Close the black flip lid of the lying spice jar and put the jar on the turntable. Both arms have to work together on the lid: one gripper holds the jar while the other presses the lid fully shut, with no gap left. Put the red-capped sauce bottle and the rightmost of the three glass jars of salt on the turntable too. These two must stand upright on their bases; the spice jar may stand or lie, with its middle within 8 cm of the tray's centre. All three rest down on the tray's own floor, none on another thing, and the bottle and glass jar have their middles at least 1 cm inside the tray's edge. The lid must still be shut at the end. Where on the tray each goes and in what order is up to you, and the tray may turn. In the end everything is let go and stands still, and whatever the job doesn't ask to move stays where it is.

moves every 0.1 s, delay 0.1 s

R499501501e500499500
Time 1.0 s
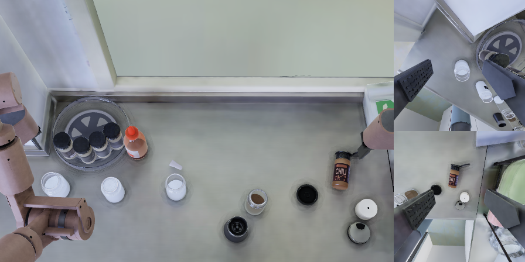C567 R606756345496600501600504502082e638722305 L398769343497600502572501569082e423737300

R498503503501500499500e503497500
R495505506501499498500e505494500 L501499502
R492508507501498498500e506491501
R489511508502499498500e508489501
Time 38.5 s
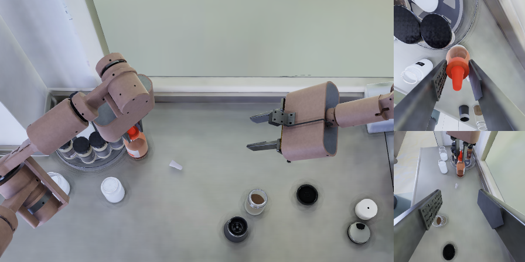C567 R532743351429570510513500599058e651694308 L461777363500600500570500571032e414714318

L501491500500504500490
L503482500500508500490
L505472501500512500490
L506465502500515500490
L505463505501515499490
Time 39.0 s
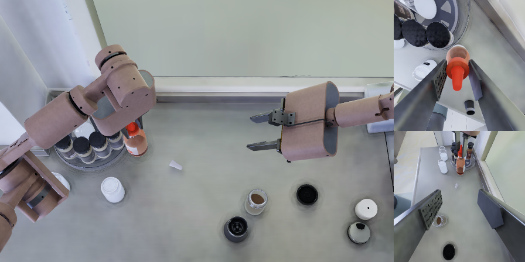C567 R532743351429570510513500599058e651694308 L462768363499600499579501561032e414709320

L503463506501515499490
L503463506500515500490
L504462507500515500490
L504462507501515500490
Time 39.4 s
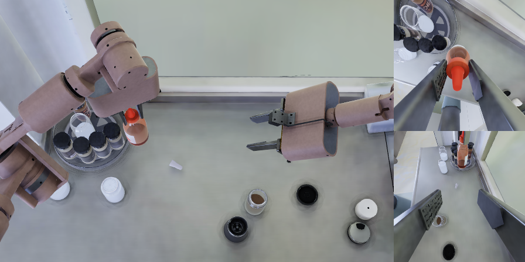C567 R532743351429570510513500599058e651694308 L464753365500600500592500540032e416698323

L503463506501515500490
L502478504500508500490
L501493502
hold
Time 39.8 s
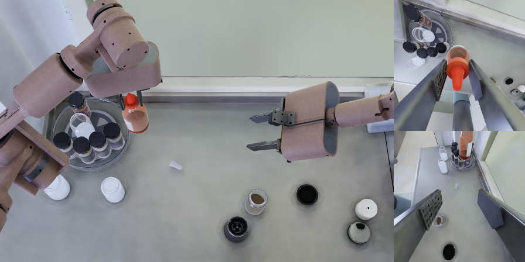C567 R532743351429570510513500599058e651694308 L465741368500600500597500525032e418687324

hold
hold
L498500503501501500490e500500500
L492499510501503500490e499501500
L483499518501505499490e498501500
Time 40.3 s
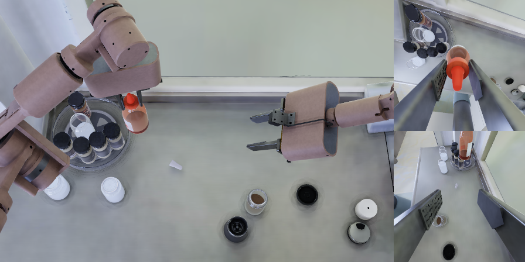C567 R532743351429570510513500599058e651694308 L464742368500600500597500523032e418687324

L476500523501506499490e496501500
L469503524501507500490e496501500
L466505522500507500490e496502500
L466506518499507501490e497501500
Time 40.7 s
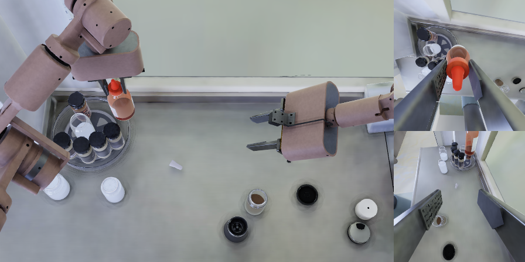C567 R532743351429570510513500599058e651694308 L453742377501600501599499511032e417688324

L469507513499507501490e497500500
L476507509498506501490e497501500
L485505505499503500490e499500500
L494502502e499502500
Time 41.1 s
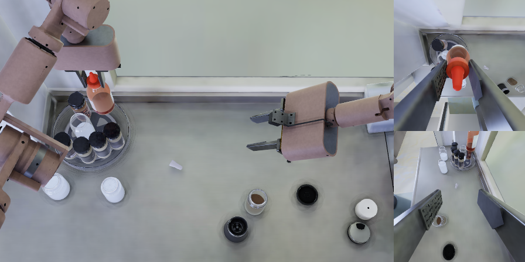C567 R532743351429570510513500599058e651694308 L441745382500600499600500502032e415689324

L499500500
hold
hold
hold
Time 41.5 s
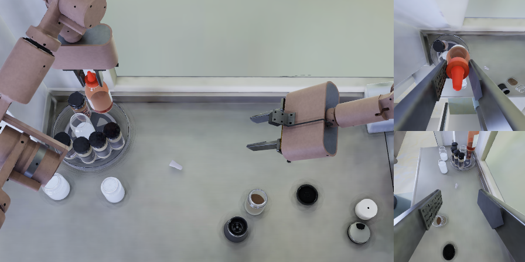C567 R532743351429570510513500599058e651694308 L441745383500600500600500501032e415689324

hold
L500506500
L499512500
L499515500
L499514500
L499514499
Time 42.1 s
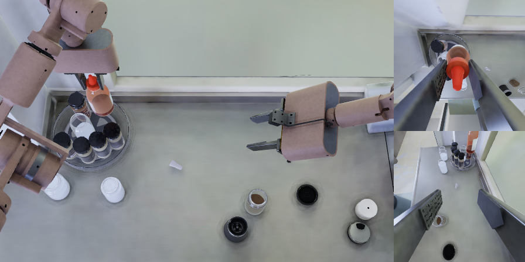C567 R532743351429570510513500599058e651694308 L440750382500600500600500501032e415692323

L500514499
L500514500e498504499
L500515500e498504500
L499515500
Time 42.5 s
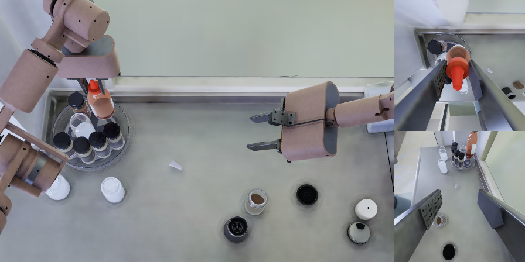C567 R532743351429570510513500599058e651694308 L440755383500600500600500501032e414696323

L499514500
L500511500
L500511500
L500513500
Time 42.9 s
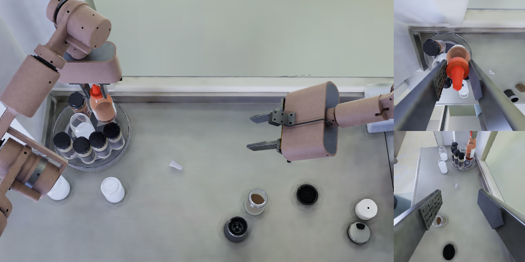C567 R532743351429570510513500599058e651694308 L440761382500600500600500501032e413699322

L499514499
L500515499
L500515500
L500515500e499502500
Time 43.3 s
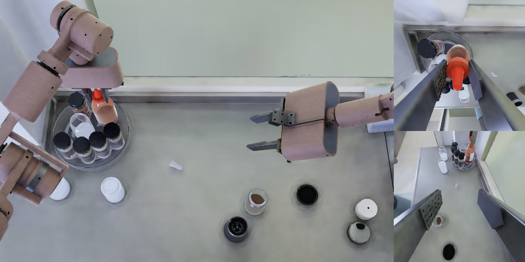C567 R532743351429570510513500599058e651694308 L441766382501600500600499501032e413702321

L500511500
L499506499
L499503500
L499504500
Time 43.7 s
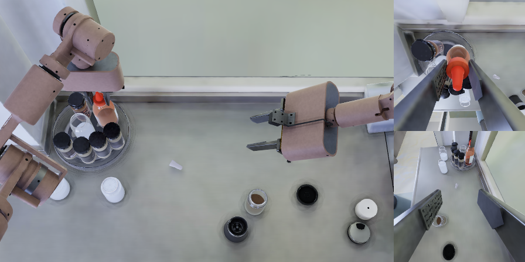C567 R532743351429570510513500599058e651694308 L440770382500600500600500501032e412704321

L500504500
L500503500499500501519
L500501500499500501519
L500499500500500500511
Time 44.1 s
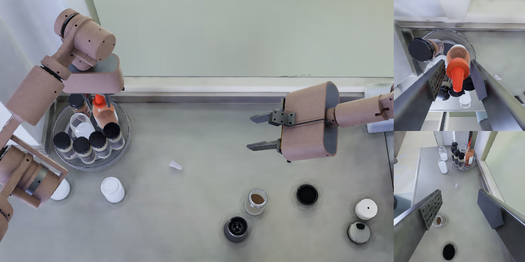C567 R532743351429570510513500599058e651694308 L440772382500600499600500502045e412704321

hold
hold
hold
L500489500
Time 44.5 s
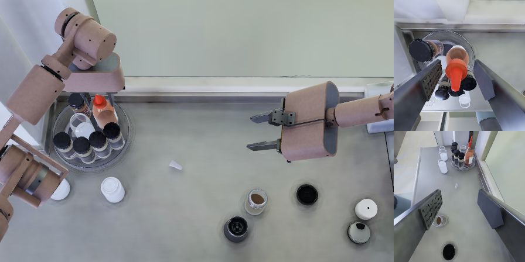C567 R532743351429570510513500599058e651694308 L440771383500600499600500501051e412703321

L500479500
L500467501
L500460501
L501474502
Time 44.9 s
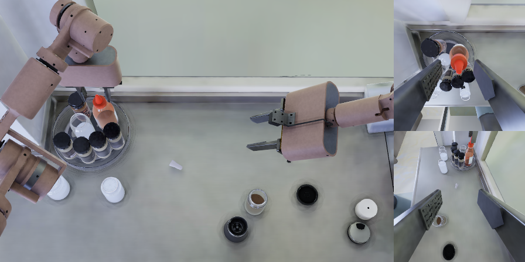C567 R532743351429570510513500599058e651694308 L439762382499600499600501501051e412699322

L501492501
hold
hold
L501493493
L502486486
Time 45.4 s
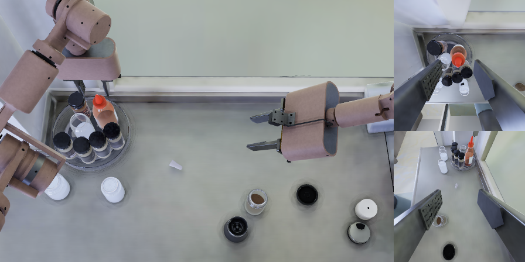C567 R532743351429570510513500599058e651694308 L440757382499600499600501501051e413696323

L504479480
L504475475
L504474473
L504474473
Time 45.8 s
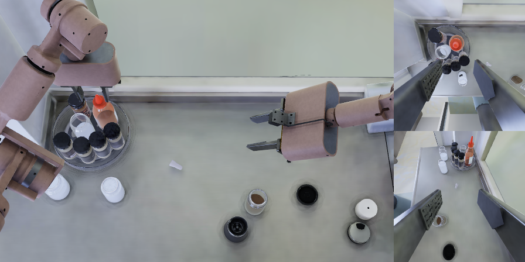C567 R532743351429570510513500599058e651694308 L442747373499600499600501501051e411699322

L503485485
L501496497
hold
hold
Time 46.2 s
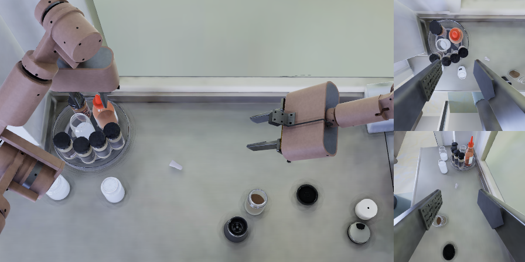C567 R532743351429570510513500599058e651694308 L442742368499600499600501501051e411700322

hold
hold
hold
hold
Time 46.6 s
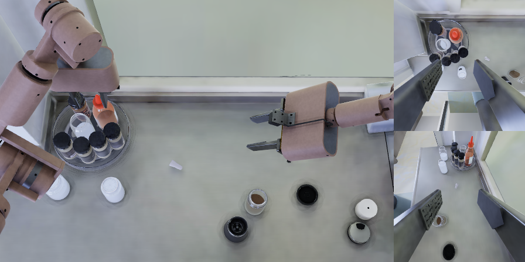C567 R532743351429570510513500599058e651694308 L443742368499600499600501501051e411700322

hold
hold
hold
hold
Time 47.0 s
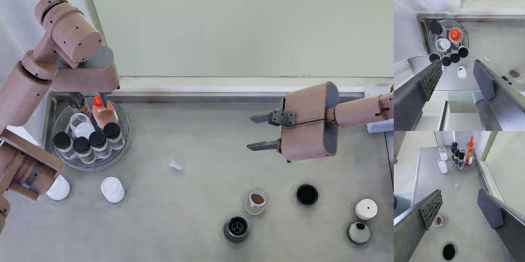C567 R532743351429570510513500599058e651694308 L443742368499600499600501501051e411700322

hold
hold
hold
hold
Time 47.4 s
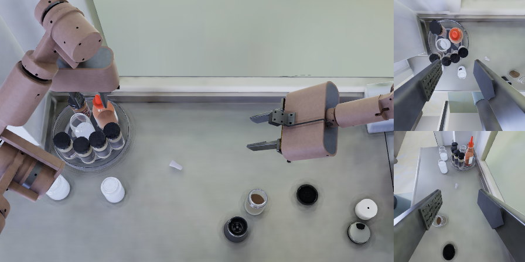C567 R532743351429570510513500599058e651694308 L443742368499600499600501501051e411700322

done
